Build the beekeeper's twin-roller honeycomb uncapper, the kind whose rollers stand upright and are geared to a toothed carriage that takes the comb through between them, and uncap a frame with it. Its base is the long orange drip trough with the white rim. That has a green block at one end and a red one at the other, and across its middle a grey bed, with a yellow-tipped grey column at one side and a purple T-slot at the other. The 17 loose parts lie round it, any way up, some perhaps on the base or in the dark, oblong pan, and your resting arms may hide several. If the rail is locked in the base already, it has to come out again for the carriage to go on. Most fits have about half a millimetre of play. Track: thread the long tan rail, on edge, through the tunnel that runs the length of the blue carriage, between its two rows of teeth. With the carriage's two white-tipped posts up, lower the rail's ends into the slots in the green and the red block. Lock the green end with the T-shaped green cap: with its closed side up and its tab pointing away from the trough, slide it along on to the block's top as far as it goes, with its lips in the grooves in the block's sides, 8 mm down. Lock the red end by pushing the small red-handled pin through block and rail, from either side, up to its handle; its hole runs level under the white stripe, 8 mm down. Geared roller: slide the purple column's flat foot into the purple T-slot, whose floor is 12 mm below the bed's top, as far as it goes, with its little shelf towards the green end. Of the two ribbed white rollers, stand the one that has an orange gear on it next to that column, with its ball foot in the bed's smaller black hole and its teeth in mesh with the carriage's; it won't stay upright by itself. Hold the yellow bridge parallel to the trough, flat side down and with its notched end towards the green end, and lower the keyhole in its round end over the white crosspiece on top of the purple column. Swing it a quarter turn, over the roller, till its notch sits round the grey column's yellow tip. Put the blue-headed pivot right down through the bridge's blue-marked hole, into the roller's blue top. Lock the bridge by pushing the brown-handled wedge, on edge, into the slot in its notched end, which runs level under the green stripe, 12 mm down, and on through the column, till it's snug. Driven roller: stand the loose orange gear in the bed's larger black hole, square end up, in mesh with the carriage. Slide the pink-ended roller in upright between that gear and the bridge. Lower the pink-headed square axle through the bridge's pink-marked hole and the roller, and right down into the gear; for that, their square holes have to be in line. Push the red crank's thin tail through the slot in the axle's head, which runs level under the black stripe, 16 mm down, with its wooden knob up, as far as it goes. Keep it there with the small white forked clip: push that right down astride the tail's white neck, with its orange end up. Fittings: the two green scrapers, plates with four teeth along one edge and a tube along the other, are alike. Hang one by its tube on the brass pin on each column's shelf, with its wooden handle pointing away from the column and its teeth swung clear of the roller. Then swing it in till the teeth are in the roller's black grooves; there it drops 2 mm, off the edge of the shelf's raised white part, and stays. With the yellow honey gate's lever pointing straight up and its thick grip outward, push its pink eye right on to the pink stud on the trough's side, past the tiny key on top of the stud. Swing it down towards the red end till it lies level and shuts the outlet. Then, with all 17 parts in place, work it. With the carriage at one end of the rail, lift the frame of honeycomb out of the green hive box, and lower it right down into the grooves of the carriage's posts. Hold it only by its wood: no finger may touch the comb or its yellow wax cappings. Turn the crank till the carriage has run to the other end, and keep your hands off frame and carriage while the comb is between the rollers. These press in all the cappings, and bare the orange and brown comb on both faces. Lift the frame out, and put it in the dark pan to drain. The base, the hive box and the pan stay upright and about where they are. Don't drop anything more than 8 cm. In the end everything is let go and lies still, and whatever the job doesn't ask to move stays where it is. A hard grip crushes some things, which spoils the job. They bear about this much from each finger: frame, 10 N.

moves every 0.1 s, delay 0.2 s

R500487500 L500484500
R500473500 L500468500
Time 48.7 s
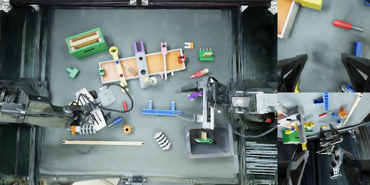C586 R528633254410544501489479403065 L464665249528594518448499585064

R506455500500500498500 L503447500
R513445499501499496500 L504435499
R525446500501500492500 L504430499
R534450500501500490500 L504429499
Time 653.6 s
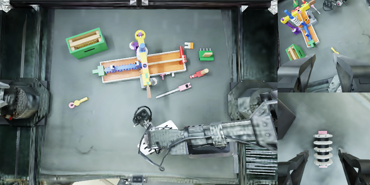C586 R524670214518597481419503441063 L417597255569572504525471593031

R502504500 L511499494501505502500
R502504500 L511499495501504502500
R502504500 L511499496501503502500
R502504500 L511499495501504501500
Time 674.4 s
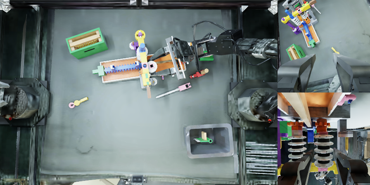C586 R508651286408527472528497404041 L417596256569572504525471592031

R496499500 L511500495501504502500
L511500494501504502500
L511500495501504502500
L511500495502504502500
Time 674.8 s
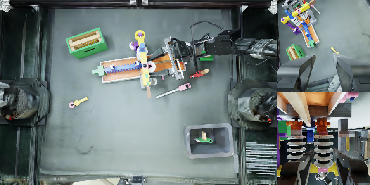C586 R507651286408527472528497404041 L417596256569572504524471593031

L511499495501504502500
L511499494501505502500
L511500495501504502500
L511500495501504502500
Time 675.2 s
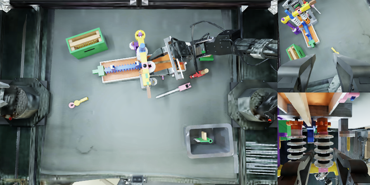C586 R506651286408527472528498404041 L417596255569572504525471592031

L511499495501504502500
L511500495502504502500
L512499495502504502500
L512499493501505502500
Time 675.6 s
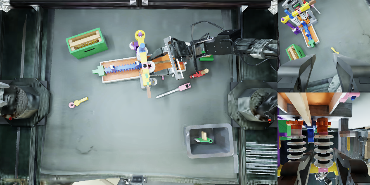C586 R506651286408527472528498404041 L417596256569572505524471593031

L511500494501504502500
L511500495501504502500
L511500495501504502500
L511500496501503502500
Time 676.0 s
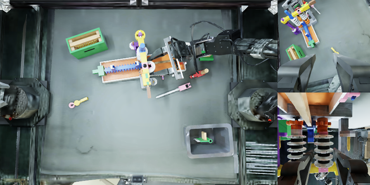C586 R506651286408527472528498404041 L417596255569572504525471592031

L511500496501503502500
L511500495502504502500
L511499495502504502500
L511499494501505502500
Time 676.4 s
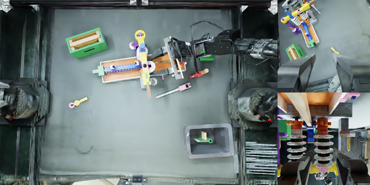C586 R506651286408527472528498404041 L417596256569572505524471593031

L511500494501505502500
L511500496501503502500
L511499495501503502500
L512499494501504502500
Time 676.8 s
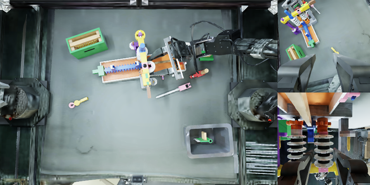C586 R506651286408527472528498404041 L417597256569572505524471593031

L511500493502505502500
L511499494502505502500
R500501500 L511499494501505502500
R498500500 L511499495501504502500
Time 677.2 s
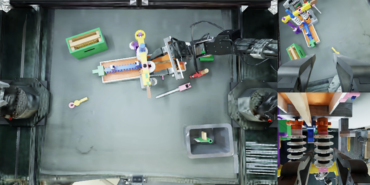C586 R506651286408527472528498404041 L417596255569572504525471592031

R498500499 L511499496501503502500
R496500499 L512499495501504501500
R497500500 L512499494501504501500
R498499500 L512499494501504502500
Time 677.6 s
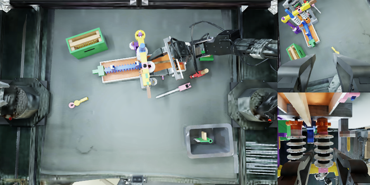C586 R506651286408528472528498404041 L417597256569572505525471592031

R498499499 L511499494501504502500
R498500499 L511500494501505502500
R498499500 L511500494501505502500
R498499499 L511500496501503502500
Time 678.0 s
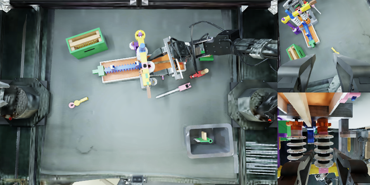C586 R506651286408528472528497404041 L417596255569572504525471592031

R498499499 L511500496501503502500
R498499499 L511500495501504502500
R498499500 L511500494501504502500
R498499500 L511500494501504502500
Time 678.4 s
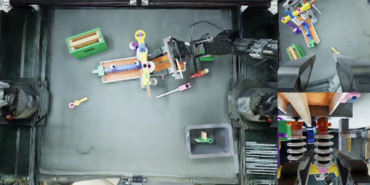C586 R506651286408528473528497404041 L417596256569572505524471592031

R498499500 L511500494501505502500
R498499499 L511500494502505502500
R498499499 L511500495501504502500
R498499499 L511499495501504502500
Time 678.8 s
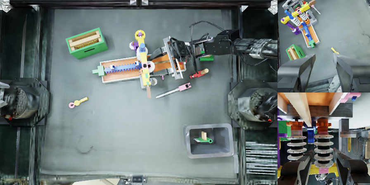C586 R506651286408528473528497404041 L417596256569572504525471592031

R498499499 L511500495501504502500
R499499498 L511500496501503502500
R499499499 L511500495501504502500
R499499498 L511500495501504502500
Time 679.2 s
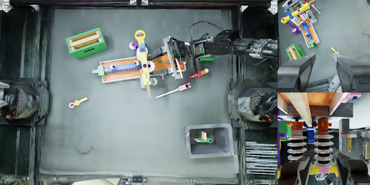C586 R506651286408528473528497404041 L417596256569572504525471592031

R499499499 L511500495501504502500
R499499498 L511500495502504502500
R499499499 L511500495502504502500
R499499499 L511500494501505502500
R499499499 L511500494501504502500
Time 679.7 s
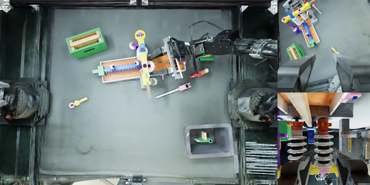C586 R506651286408528473528497404041 L417596256569572505524471592031

R499499499 L511500496501503502500
R499499499 L511500495501504502500
R499499499 L511500494501504502500
R499499498 L511500495501504502500
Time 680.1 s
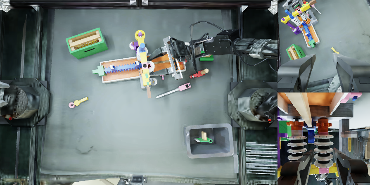C586 R506651286408528473528497404041 L417596255569572504525471592031

L511500495502504502500
L511500495501504502500
L511500494501504502500
L511500495501504502500
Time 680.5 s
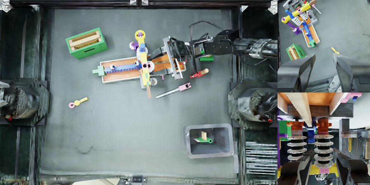C586 R506651286408528473528497404041 L417596255569572504525471592031

R499499498 L511500495502504502500
L511500495501504502500
L511500494501504502500
L511500495501504502500
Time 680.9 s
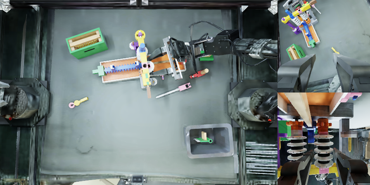C586 R506651286408528473528497404041 L417596256569572504525471592031

L511500495502504502500
L511500495501504502500
R502499501 L511500494501504502500
R505500501 L511500495501504502500
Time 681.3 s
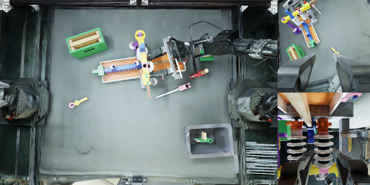C586 R505651286408528473528497404041 L417596256569572504525471592031

R507500501 L511500495502504502500
R509501502 L511500496501504502500
R511502503 L511500494501504502500
R513503504 L511500496501503502500
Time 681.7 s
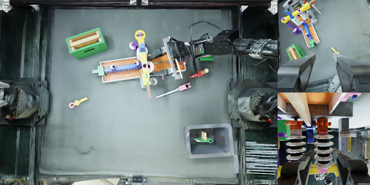C586 R506651286408527472529498404041 L417596255569572504525471592031

R512503506 L511500495501504502500
R510502507 L511500494501505502500
R509502507500503499490 L511500494501504502500
R509502507500503498490 L511500495501504502500
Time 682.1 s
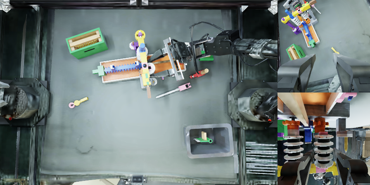C586 R506651285408527470530498405041 L417596255569572504525471592031

R508502507500503498490 L511500495502504502500
R508503507 L511500495501504502500
R508503506 L511500493501505502500
R508503506 L511500495501504502500
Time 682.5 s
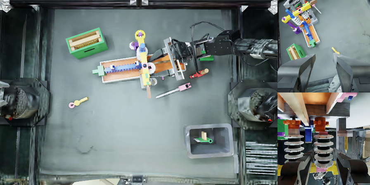C586 R507651285408527471530498405041 L417596255569572504525471592031

R508502506 L511500495501504502500
R508503506 L511500496502504502500
R508503507 L511500495501504502500
R508503506 L511500495501504502500
